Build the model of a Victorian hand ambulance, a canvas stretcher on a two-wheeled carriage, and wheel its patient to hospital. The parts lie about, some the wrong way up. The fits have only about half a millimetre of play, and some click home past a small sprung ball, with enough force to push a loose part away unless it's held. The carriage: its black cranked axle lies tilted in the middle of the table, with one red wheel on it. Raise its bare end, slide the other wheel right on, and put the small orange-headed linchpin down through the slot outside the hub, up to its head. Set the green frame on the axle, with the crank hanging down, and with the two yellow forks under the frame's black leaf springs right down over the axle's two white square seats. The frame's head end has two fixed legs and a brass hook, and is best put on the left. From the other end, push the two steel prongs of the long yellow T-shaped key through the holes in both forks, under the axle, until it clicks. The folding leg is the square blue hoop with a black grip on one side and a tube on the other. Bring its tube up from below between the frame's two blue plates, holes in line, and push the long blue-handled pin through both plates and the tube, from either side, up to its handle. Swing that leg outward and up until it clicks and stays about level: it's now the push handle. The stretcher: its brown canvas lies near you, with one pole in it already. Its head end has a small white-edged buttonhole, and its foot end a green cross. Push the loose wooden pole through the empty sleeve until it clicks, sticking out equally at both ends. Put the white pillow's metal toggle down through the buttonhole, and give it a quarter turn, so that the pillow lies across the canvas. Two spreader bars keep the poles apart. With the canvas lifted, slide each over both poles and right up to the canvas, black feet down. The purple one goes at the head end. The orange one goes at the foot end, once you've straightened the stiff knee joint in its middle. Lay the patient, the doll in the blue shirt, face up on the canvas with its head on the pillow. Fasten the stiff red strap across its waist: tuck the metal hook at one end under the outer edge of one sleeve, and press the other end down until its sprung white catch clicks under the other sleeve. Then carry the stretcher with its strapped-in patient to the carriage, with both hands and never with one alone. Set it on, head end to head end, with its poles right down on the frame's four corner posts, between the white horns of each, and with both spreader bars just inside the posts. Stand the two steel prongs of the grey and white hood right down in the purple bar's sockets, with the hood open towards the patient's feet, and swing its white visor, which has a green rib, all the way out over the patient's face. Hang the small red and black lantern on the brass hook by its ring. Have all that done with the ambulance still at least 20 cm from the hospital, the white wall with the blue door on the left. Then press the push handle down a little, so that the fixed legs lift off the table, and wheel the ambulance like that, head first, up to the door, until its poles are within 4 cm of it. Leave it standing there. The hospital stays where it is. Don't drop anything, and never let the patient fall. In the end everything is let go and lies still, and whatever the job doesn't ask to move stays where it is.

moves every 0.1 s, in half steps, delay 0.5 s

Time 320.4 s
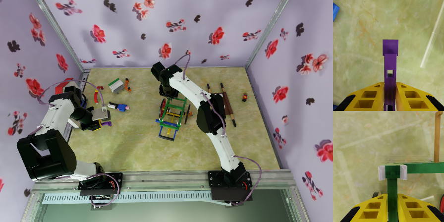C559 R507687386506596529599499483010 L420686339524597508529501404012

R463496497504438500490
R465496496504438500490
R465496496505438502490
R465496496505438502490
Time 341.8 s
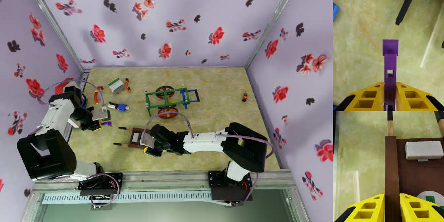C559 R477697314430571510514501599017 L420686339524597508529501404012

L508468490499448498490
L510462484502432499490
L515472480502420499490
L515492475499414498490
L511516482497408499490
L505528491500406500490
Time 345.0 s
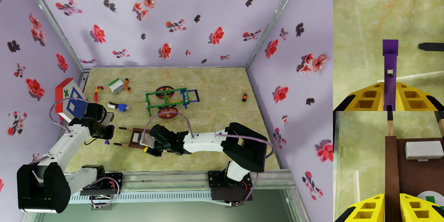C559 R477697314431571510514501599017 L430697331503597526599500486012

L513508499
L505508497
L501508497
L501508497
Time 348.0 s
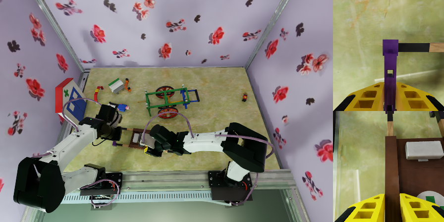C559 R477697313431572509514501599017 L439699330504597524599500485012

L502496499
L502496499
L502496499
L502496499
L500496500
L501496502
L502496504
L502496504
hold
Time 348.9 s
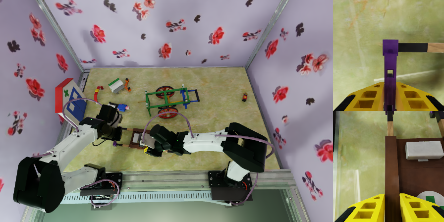C559 R477697313431572509514501599017 L439699330504597524599499486012

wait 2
L506500499
L510500498
L514500498
L516500497
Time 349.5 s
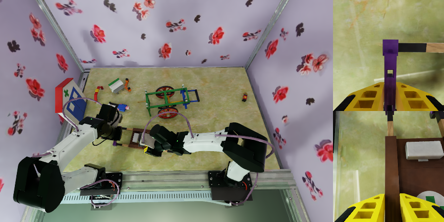C559 R477697313431571510514501599017 L440698330504597524599499486012

L514500496
L514500496
L508500498
hold
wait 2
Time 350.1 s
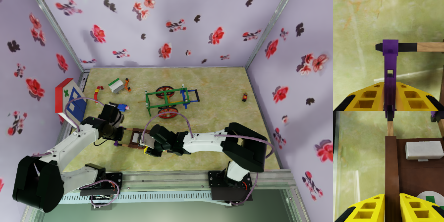C559 R477697313430571509514501599017 L442698330505597524599499484012

hold
hold
hold
hold
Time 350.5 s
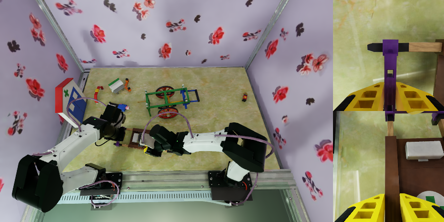C559 R477697313430571509514501599017 L443698329505597523599499485012

hold
L505502497501500497514
L514502498501500493500
L528502494500500491500
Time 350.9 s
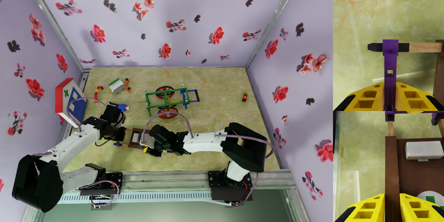C559 R477697313430571509514501599017 L443698329505597524599499486012

L539502493499500494491
L545502492499500494490
L542502496499498494494
R498496501 L549498497500502487500
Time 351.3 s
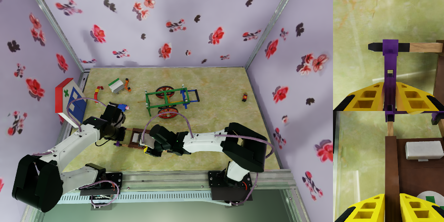C559 R477697313431571510514501599017 L444698329505597524599499486024

R496494502 L554494497501504482500
R495492503 L558492497500506480500
R494492501 L565490497498508477500
R495492503 L565490497499508474500
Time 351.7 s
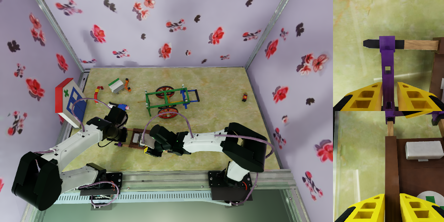C559 R477698313432572509514501599017 L445699328499597524599504488016

R493490503 L569488497498508472500
R493490503503500505490 L573486497497510470500
R493490503503498505490 L573486497497510469500
R493490503503500505490 L574486499497510466500
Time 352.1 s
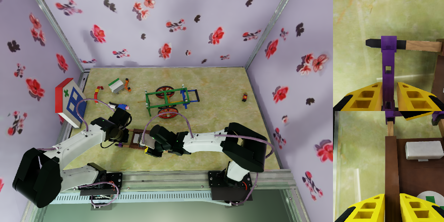C559 R478698313432573509514501599017 L446700328494597525599509490016

R491490504503500507490 L572486500499512465500
R491490504505500506490 L573484501499512465500
R491490504505500506490 L573486501498512463500
R492490506503500507490 L573486501498512463500
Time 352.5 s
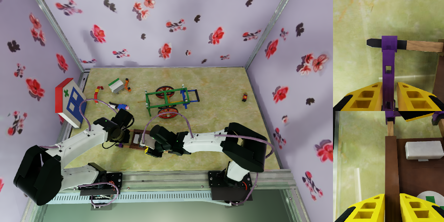C559 R478698313432573508514502599017 L446700327490597524599512491016

R492490506505500506490 L573486501498512463500
R492490506505500506490 L573486501498512463500
R491490504505500506490 L573486501498512463500
R492488506503500507490 L573486501498512463500
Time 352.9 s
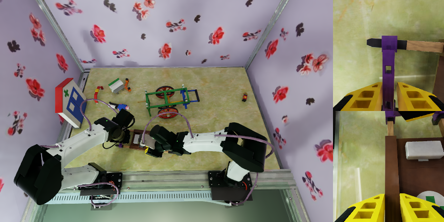C559 R478698313432573508514502599017 L446700327490596525599513491016

R492490506505500506490 L573486501498512463500
R492490506505500506490 L573486501498512463500
R492490506505500506490 L573486501498512463500
R492488506505500506490 L573486501498512463500
R492490506505500506490 L500500500500500500500
R492488506505500506490
R492490506505500506490
R492490506503500505490 L506500499
R494490505503500505490 L508500498
R493490503503500505490 L508502498
R492490502503498505490 L508502498
R493490503503500505490 L504502498
R493490503 L501502497
R493492503 L501502497
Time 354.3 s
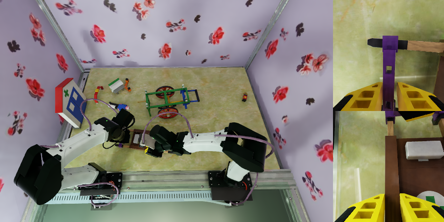C559 R478698313432573508514502599017 L446700328489596525599513492015

R493492503
R493492503
R495492503
R495492503
R495492503
R495492503
R495492503
R495492503
R495492503
R495492503
R495492503
R495492503
R495492503 L503502497
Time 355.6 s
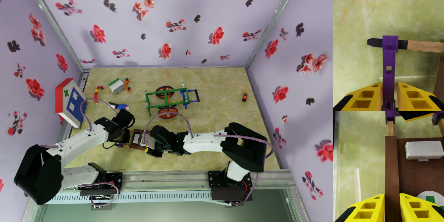C559 R478698313432573509514501599017 L446700328489596525599513492015

R495492503 L501502497
R496494502
R496494502
R496494502
R496494502
R496494502 L503502501500504491500
R496494500 L503502505498510481500
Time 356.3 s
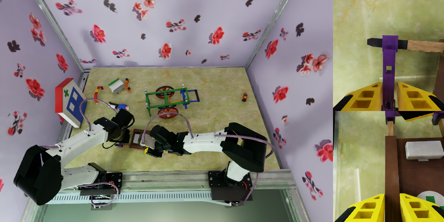C559 R478698313432573509514501599017 L446700328490596525599512492015

R496494500 L505500506498512477500
R496494502 L508500507498514477500
L509500505500512487500
L509500505501510493500
R500500496 L508500503503508497500
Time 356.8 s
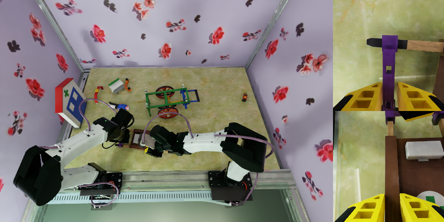C559 R478698313432572509514501599017 L446700328494597525599509491015

R500500496 L508500503503506497500
R500500496 L508500503
R500500496 L508500503
R500500496 L508500503
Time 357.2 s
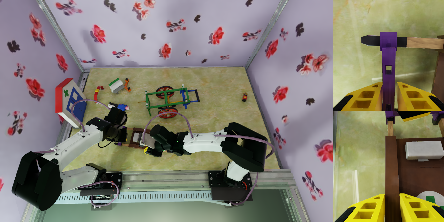C559 R477698314431571511515500599017 L445700328503597523599500488015

R500500496 L506500504
R500500496 L506500504
R500500496 L505498502
R500498496 L505498502
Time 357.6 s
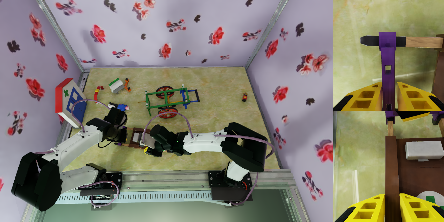C559 R477698314431571511515500599017 L445700328503597524599500486015

L505498502
L505498502
L505498502
L505498502
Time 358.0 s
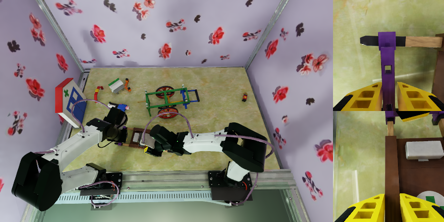C559 R477698314431572511515500599017 L445700329504597524599500486015

L505498502
L504498500
L503498503
L503498501
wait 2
L501498502500500500484
L501498502500500500484
L501498502500500500489
L481498507503496512489
